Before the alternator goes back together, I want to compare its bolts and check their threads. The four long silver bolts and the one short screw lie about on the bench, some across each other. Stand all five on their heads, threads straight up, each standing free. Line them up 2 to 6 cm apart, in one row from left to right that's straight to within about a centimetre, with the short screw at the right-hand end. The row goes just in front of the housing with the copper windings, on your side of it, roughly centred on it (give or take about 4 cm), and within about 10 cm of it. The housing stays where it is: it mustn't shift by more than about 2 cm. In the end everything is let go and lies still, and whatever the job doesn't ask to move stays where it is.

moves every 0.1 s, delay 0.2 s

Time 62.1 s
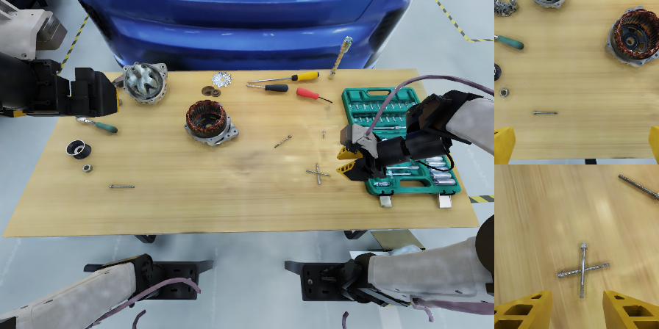C566 R560618303437577510522506597034 L432564306499589545600500502094

R493512503505495503500
R493512502503497503500
R493511501502498504500
R494507501501499504500
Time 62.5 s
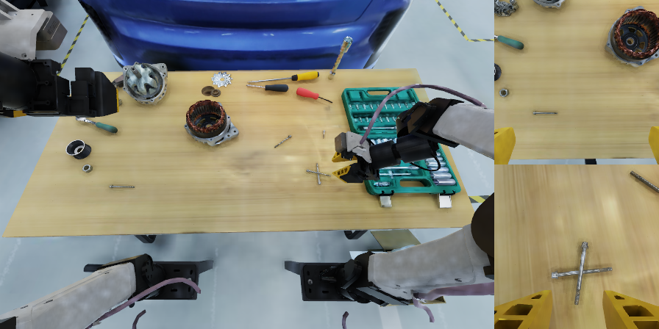C566 R559623304436576508514502599034 L432564306499589545600500502094

R494506501501499504500
R495506502502499503500
R495507502502499503500
R494507502501499503500
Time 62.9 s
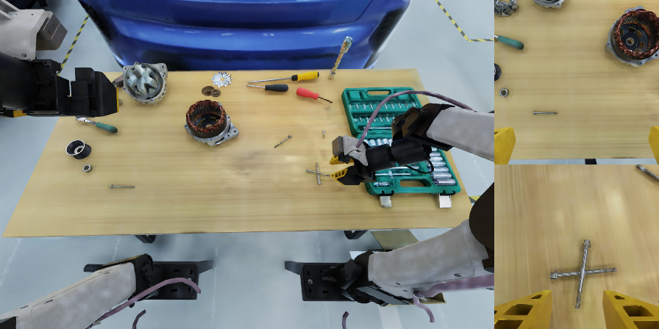C566 R559627303436576507514502599034 L432564306499589545600500502094

R494506501501499503500
R494503501501499503500
R494500501501499503500
R495500502501499503500
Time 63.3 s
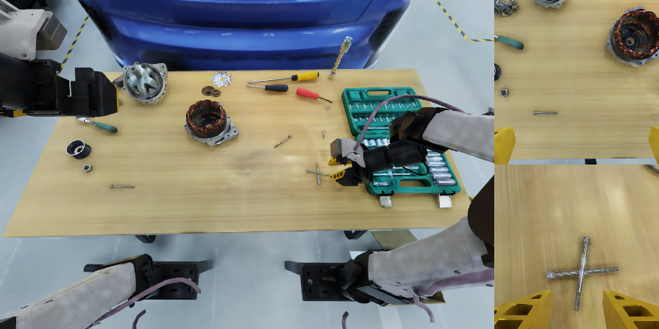C566 R559629303436576507514502599034 L432564306499589545600500502094

R495500502502499503500
R495500503502499503500
R495499502502499503500
R495499502502499503500
R495499502501499503500
R495499502501499503500
R495499503502499503500
R495499504502499503500
R495499503502499503500
R495499503502499503500
R495499503502499503500
R495499503502499503500
R495498503502499503500
R496498502502500503500
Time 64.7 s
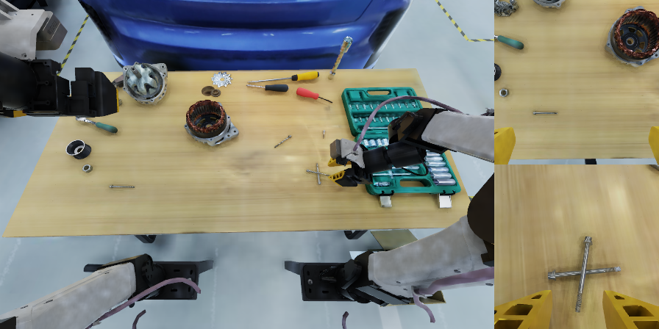C566 R559629303435576507513502599034 L432564306499589545600500502094

R497499502
R497499501
R498499501
R498499501
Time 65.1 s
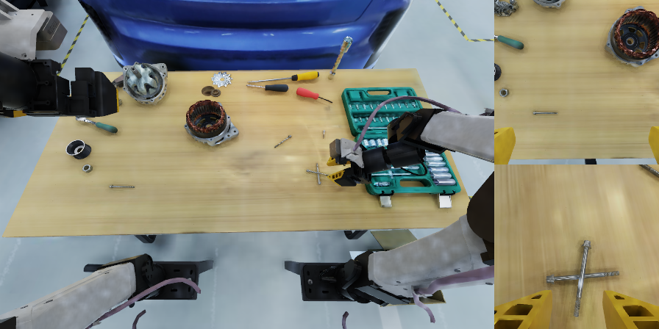C566 R558629304434575508513501599034 L432564306499589545600500502094

R498499501
R498499501
R498499501
hold
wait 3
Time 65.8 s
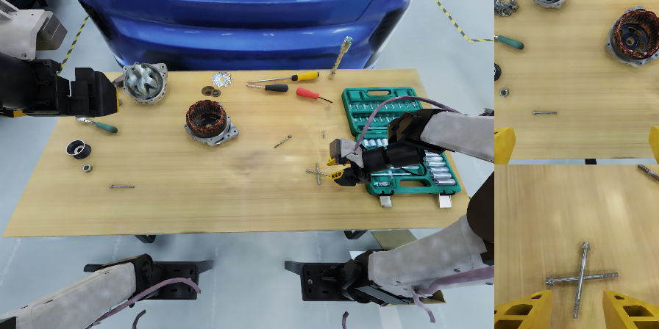C566 R557629304433574508513501599034 L432564306499589545600500502094

hold
R501504499
R503509499
R504514498
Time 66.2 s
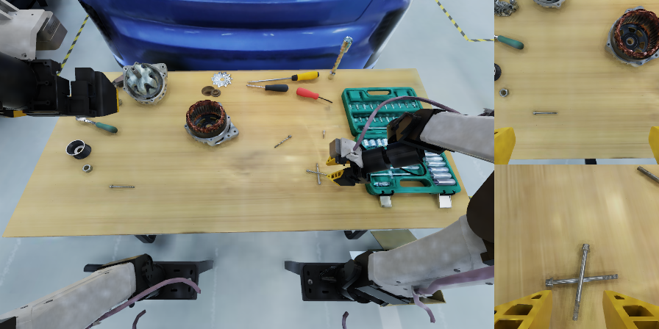C566 R557629304433574509513501599034 L432564306499589545600500502094

R505517497
R504517497
R505516498
R505511498
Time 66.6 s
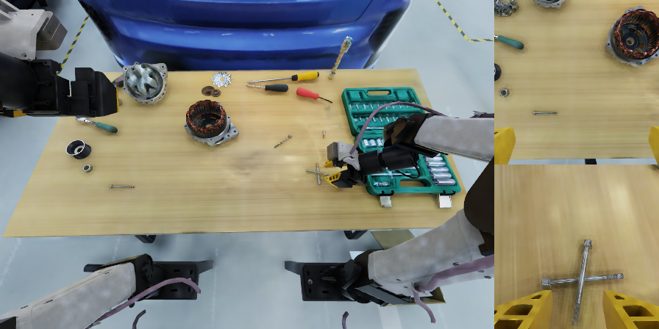C566 R557634304433574508512501599034 L432564306499589545600500502094

R505509499
R505509499
R505508499
R504508497498500500500
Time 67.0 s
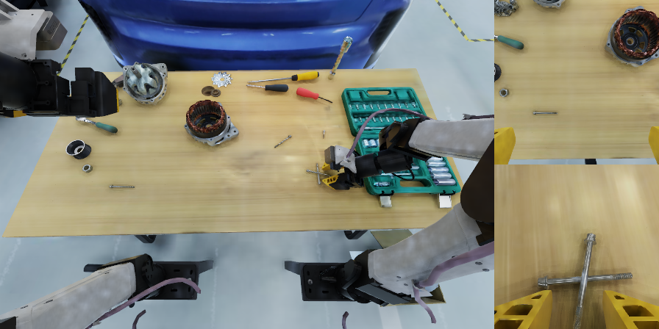C566 R557637304433574508512501599034 L432564306499589545600500502094

R504508496
R504509496497500500500
R504511494496501500500
R505511494496501499500
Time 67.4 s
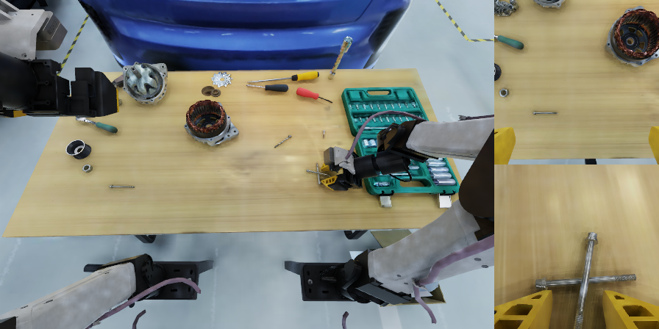C566 R556638303431572508512500599034 L432564306499589545600500502094

R506511493496500498500
R506511493495500497500
R507511493495500496500
R507511493495500496500
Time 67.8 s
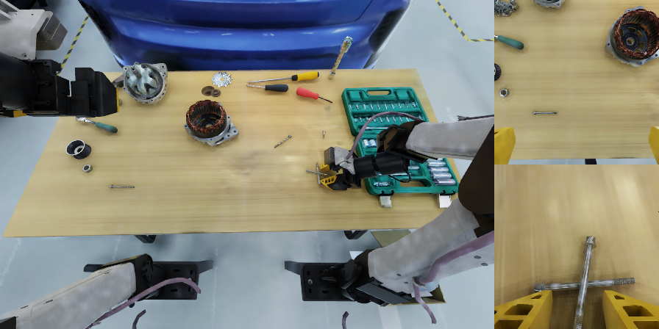C566 R556638304429570508512500599034 L432564306499589545600500502094

R507511493495500496500
R507511493495500496500
R507511493495500496500
R512511491495500496500
R517511490495500496500
R517511491496500495495
R516511492496499494495
R515511493495499493492
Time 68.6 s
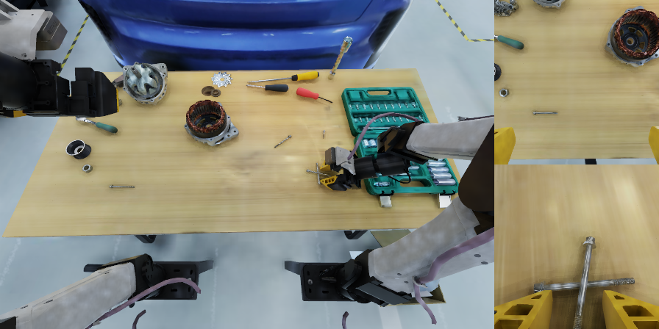C566 R556638304428569509513500599033 L432564306499589545600500502094

R514511493495499493492
R514511493495499493492
R514511493495499493492
R514511493495499493492
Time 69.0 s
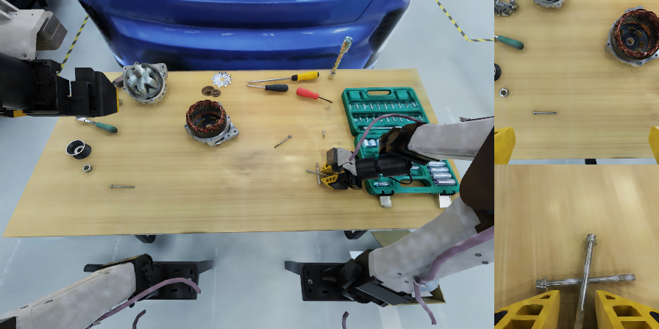C566 R557638303428568509513500599021 L432564306499589545600500502094

R513511494495500493492
R513511494495500493494
R513511494495500493495
R513511494495499493495
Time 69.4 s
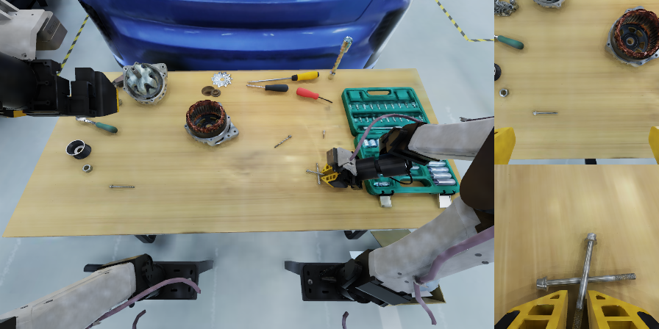C566 R557638303427568509513500599011 L432564306499589545600500502094

R513511493495499493495
R513511494495499493500
R513511494495499493500
R513511494495499493500
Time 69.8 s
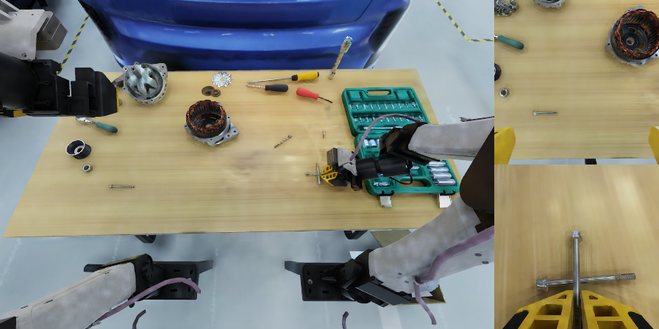C566 R557638303427568509513500599003 L432564306499589545600500502094

R513511494495499493506
R510502498497500492500
R507494502498500491500
R507484502499500491500 L496495498500497500500
R508475502499500491500 L492489496501493500500
R502465505503498490500 L483480492502490501500
R495458511507495488500 L475471491504488501500
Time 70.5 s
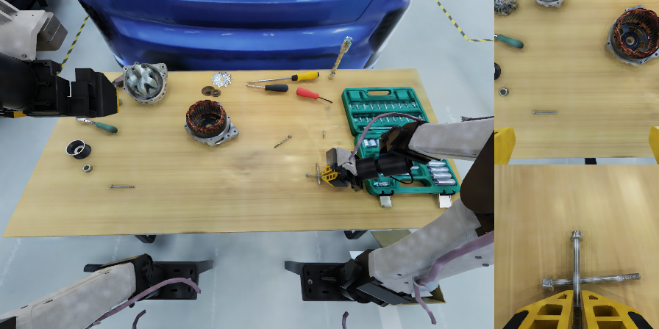C566 R557637302429570507512503599004 L432565305499590544600500502094

R485458514510492485500 L470470489504488502500
R479463514512491483500 L469473488504488502500
R487474511508495486500 L478482492503493502500
R485478511509495485500 L479485492503494502500
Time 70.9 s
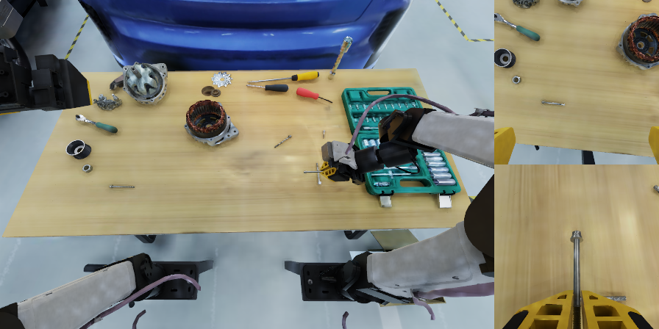C566 R551626302435576504503497600004 L425558301494589544599499515094

R481479512510493483500 L478486491502494502500
R485480512509495486500 L483488493502495502500
R484478513510496486500 L486490494503496501500
R480478516512495484500 L487492494503494501500
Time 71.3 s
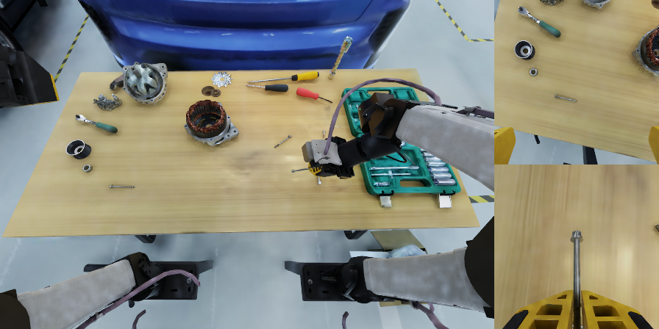C566 R540621302445584502487489599004 L416554297487589544596501526094

R484479514511496486500 L490492495503496501500
R483478516513496486500 L496492498503498501500
R479478517514495484500 L498492499
R483479516513496487500 L499492499
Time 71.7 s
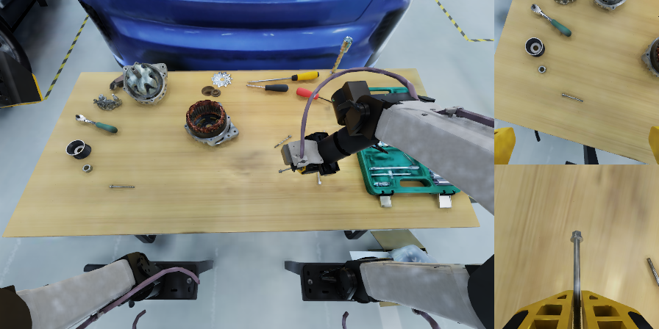C566 R532619303455589502476485596004 L413554296485589544595501531094

R481478518514496487500 L499492499
R478477519515495485500 L499492499
R481478518514496488500 L499492499
R480481519513496488500 L500494499
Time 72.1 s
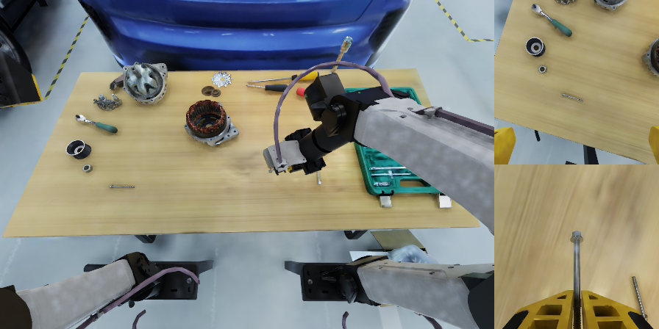C566 R522616304466594506461480590004 L413553296485589544595501531094

R477485519513495485500 L501496500
R481486518512497488500 L501498500
R479488516512496487500 L501498500
R476487518513495485500 L502499500
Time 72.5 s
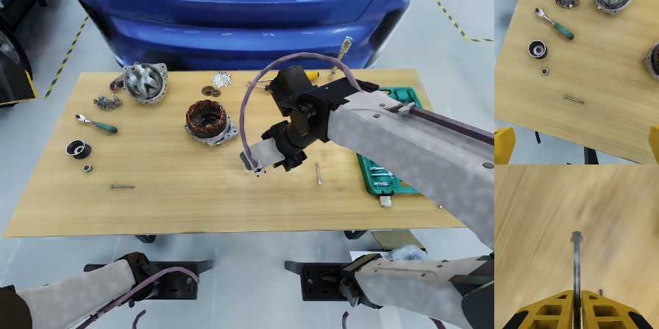C566 R512613306475596512448476582004 L413552296484588545595501532094

R480487517512497488500 L501498500
R479487517512496487500 L501499500
R476486518514495486500 L501498500
R479486518513496489500 L502499500
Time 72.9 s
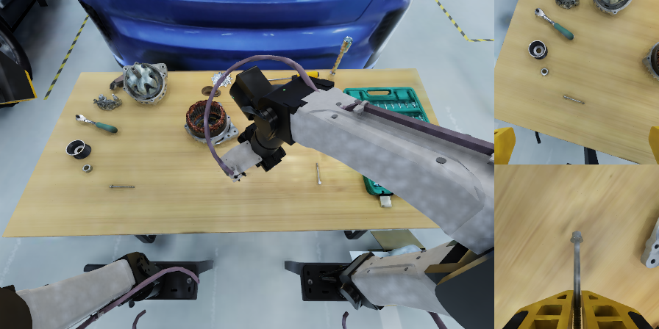C566 R504613307484597516438477575004 L412552296484588545595501532094

R478486517513495488500 L502499500
R475485519514494486500
R479486519514495489500
R476487517514493488500
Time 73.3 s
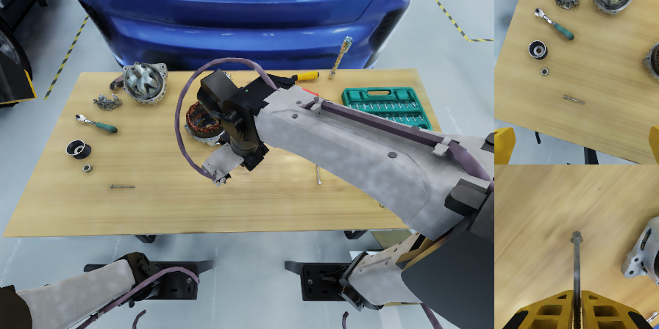C566 R495612308493597523429479567004 L412552296484588545595501532094

R473485518515491486500
R477485519514493489500
R475486517514492487500
R473485519515491485500
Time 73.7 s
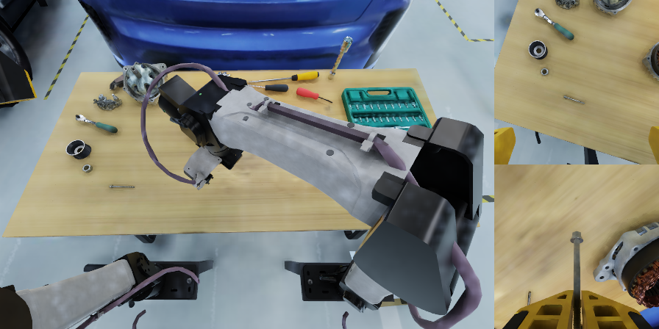C566 R484611310500595531420482557004 L413552296484588545595501532094

R477485519514492489500
R475487517515491488500
R472485518516490486500
R477485518514492490500
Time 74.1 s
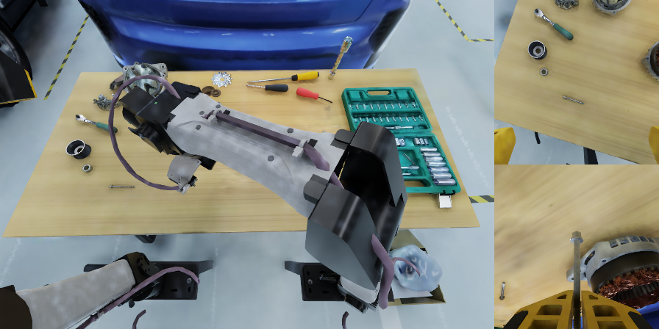C566 R475611311508592538413488547004 L413552296484588545595501532094

R474489516514491489500
R471489517514490487500
R477488518513493490500
R478497514512494491500
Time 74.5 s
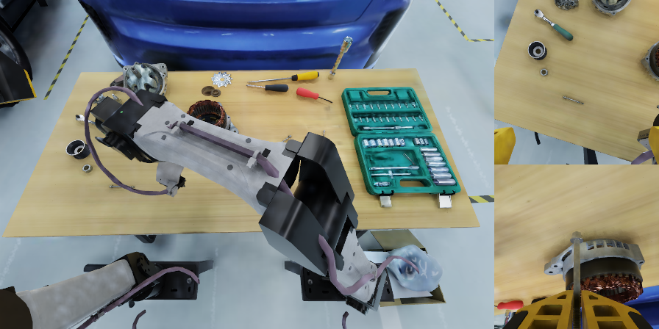C566 R464611313513587548406495535004 L413552296484587546595501532094

R481499515511495492500
R481499516511496494500
R489504512509497495500
R496504510508499497500
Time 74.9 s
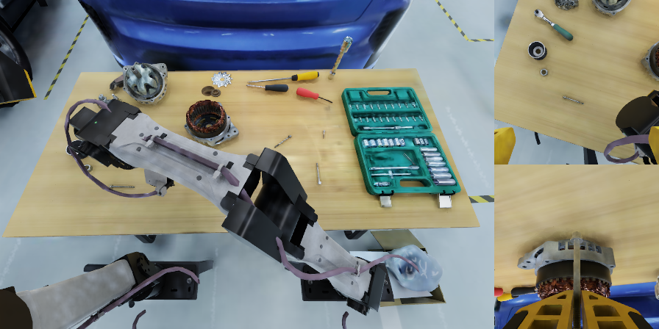C566 R455615315515583554404499528004 L413552296484587546595501532094

R500502510507500497500
R504505508506500496500
R505504508505500496500
R506504506505500496500
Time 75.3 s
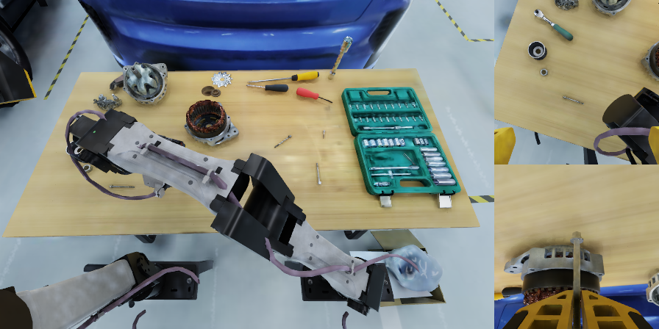C566 R453618315514582556404498527004 L413552296484587546595501532094

R505501507505500497500
R505500507505500497500
R504497507505500498500
R504495507506501498500
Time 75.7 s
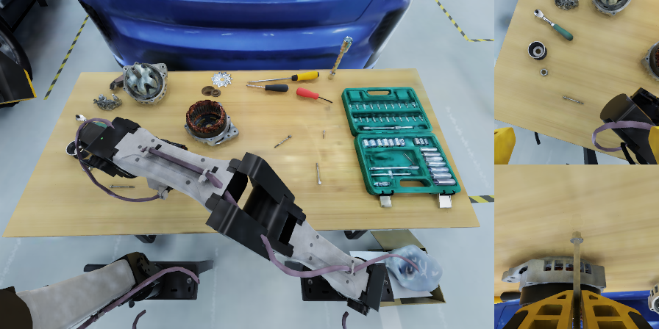C566 R453622315515582555403500526004 L413552296484587546595501532094

R505492507506501498500
R504490508506501498500
R504489507505501498500
R503488507506501498500
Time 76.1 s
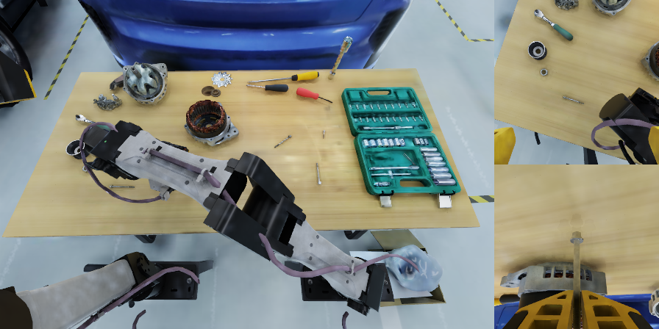C566 R453624315516582555403501526004 L413552296484588546595501532094

R503488507506501499500
R503488508506501499500
R504488507505501498500
R504488507505501498500
R503488508506501499500
R502488508506501499500
R504488507506501498500
R503488507506501498500
R503488507506501498500
R503488507505501499500
R503488508506501499500
R503488507505501499500
R503489507505501498500
R503488507505501499500
R502488508506501499500
R503488508506501499500
R503489507505501499500
R503489507505501498500
R503488507505501498500
R503488508506501499500
R501488508506501500500
R502488508506501499500
R502488508506501499500
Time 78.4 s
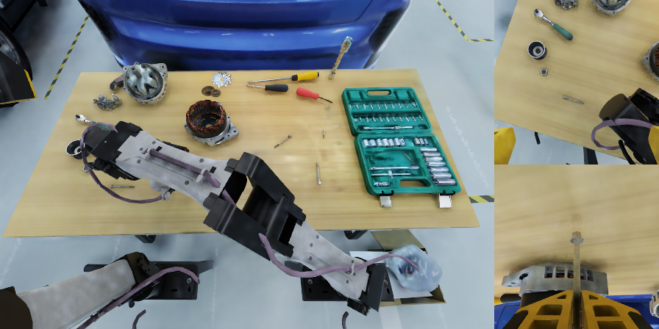C566 R454624315516582555403502526004 L413552296484588546595501532094

R503491508506501499500
R503494509507501498500
R504497510507501498500
R506499510507501497500
R507501509506501497500
R507500509506501497500
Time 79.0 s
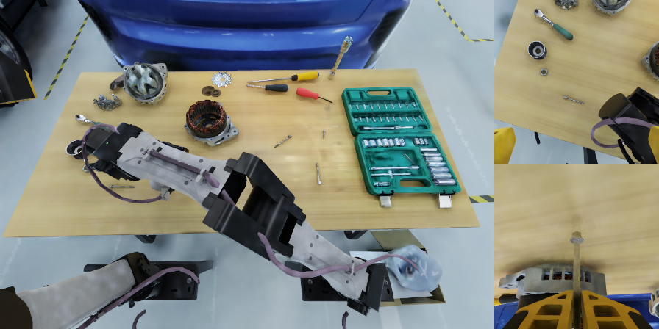C566 R453626316516581557403500526004 L413552296484588546595501532094

R507502508505501496500
R509507506503501495500
R510512505502501494500
R511516504501501493500
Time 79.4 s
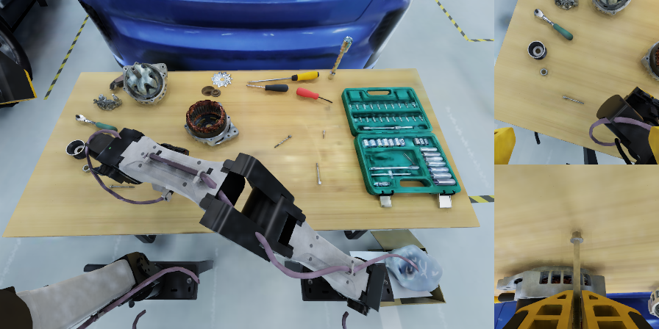C566 R453627316516579559403500526004 L413552296484588546595501532094

R510517504500501493500
R510517504500501494500
R509510505500501495500
R507503505501501497500
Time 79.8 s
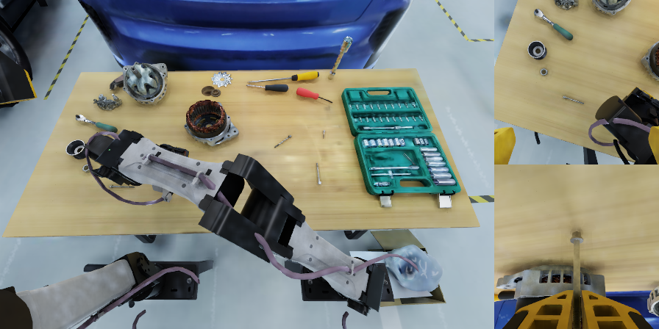C566 R453627316516578560403501526004 L413552296484588546595501532094

R507503506501501497528
R507503505501501497528
R507503506501501497515
R507502507502501497500
R507501507502501497500
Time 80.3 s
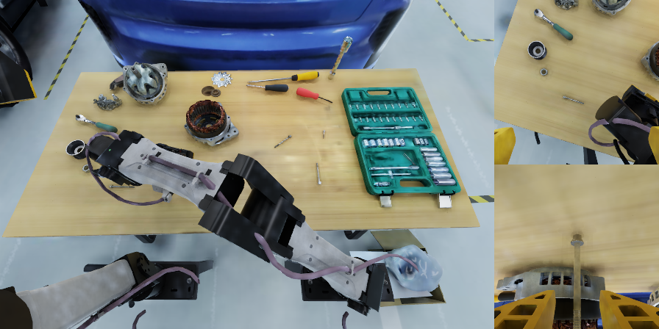C566 R453627316516579559403501525030 L413552296484588546595501532094

R507501507502501497500
R507496507503501497500
R507492507503501497500
R507483508503501497500
R506474508503501498500
R504458510502505501500
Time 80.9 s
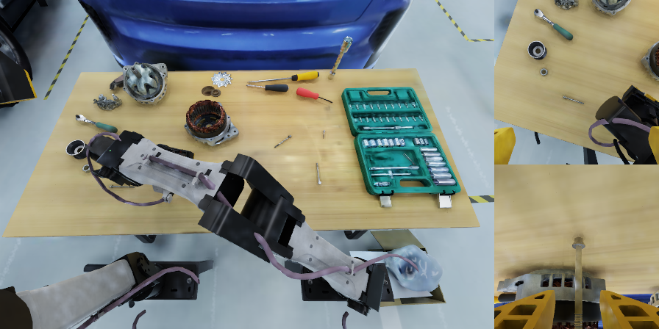C566 R454628315517579558403502525030 L413552296484588546595501532094

R504448512500508505500
R515455516500512508500
R528470520499515510500
R539479520498515507500
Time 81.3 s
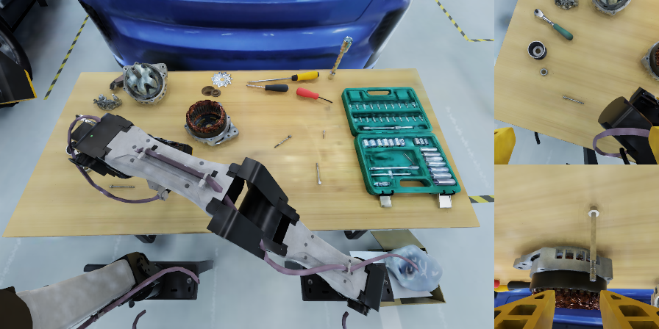C566 R455617314520581555404506527030 L413552296484588546595501532094

R546476519498515508500
R545472518500514510500
R546474516500514510500
R548480516499514508500
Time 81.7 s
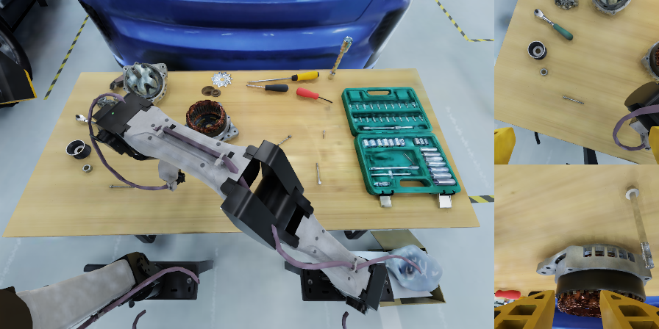C566 R468617318524586545408505540030 L413552296484588546595501532094

R548485516498514508500
R548487516498514508500
R548486516498514508500
R548485515499513508500
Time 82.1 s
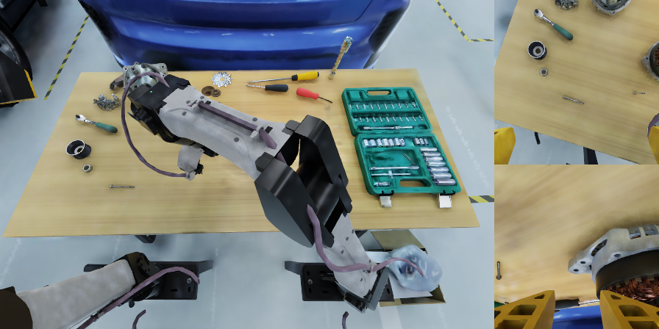C566 R480617321525590537413503550030 L413552296484588546595501532094

R547485515499513508500
R547486514498513507500
R547487515498512507500
R546488515499512507500
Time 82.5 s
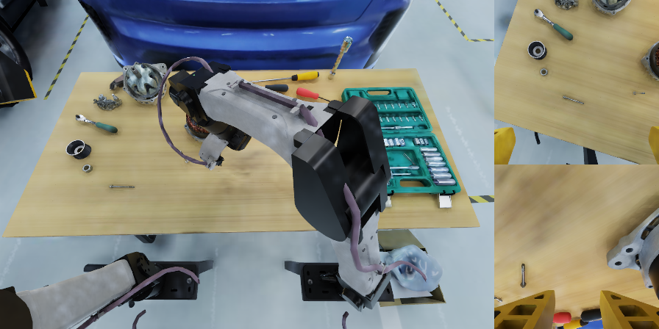C566 R495619325524593527421503561030 L413552296484588546595501532094

R547489514499511507500
R546489513498510506500
R546490513498510506500
R541497512499509506500
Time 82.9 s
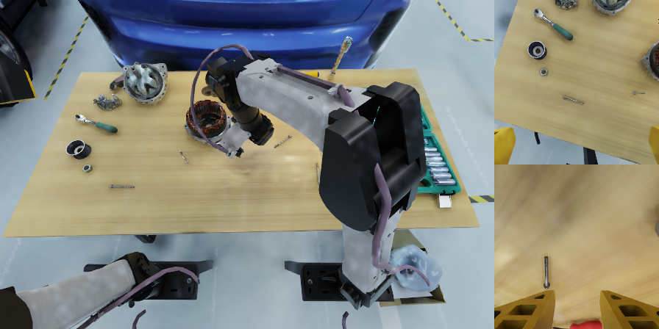C566 R511621329522596517431503572030 L413552296484588546595501532094

R536502511500508505500
R529503508500506504500
R519503506501504502500
R512504505502502501500
